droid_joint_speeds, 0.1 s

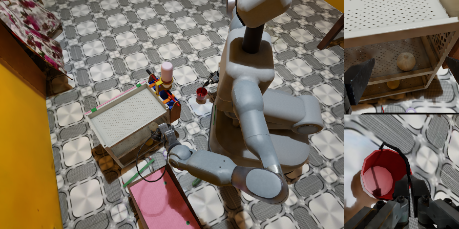R joints -37 10 -96 115 7 -3 51, 134 -271 167, 63 30 -72, 77 -40 51, 4. L joints -15 13 80 -119 -57 -1 28, 365 250 398, 50 -67 -56, -80 -60 0, 87. Camera 208 707 1366, 9 -49 -87, -98 -18 0

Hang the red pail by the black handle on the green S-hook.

[0.02, -0.11, -0.01, 0.10, -0.03, 0.00, -0.02, 1.00, 0.00, 0.00, 0.00, 0.00, 0.00, 0.00, 0.00, 0.13]
